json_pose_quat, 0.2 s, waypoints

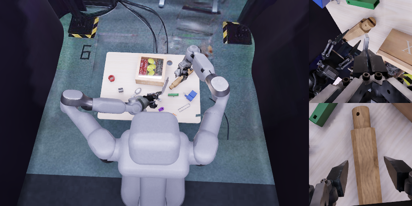R 583 -171 57, -19 18 -97, 70 71 0, 55. L 440 -32 137, 58 -57 -58, 22 80 -56, 4. Camera -40 0 1374, 30 1 -95, 4 -100 0
{"right": {"position": [0.583, -0.171, 0.057], "rotation": [0.122, -0.378, -0.917, -0.050], "gripper": 0.055}, "left": {"position": [0.440, -0.032, 0.137], "rotation": [0.331, 0.007, 0.889, -0.318], "gripper": 0.004}}

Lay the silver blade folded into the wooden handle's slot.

{"right": {"position": [0.582, -0.170, 0.048], "rotation": [0.121, -0.378, -0.917, -0.049], "gripper": 0.056}, "left": {"position": [0.440, -0.032, 0.138], "gripper": 0.000}}
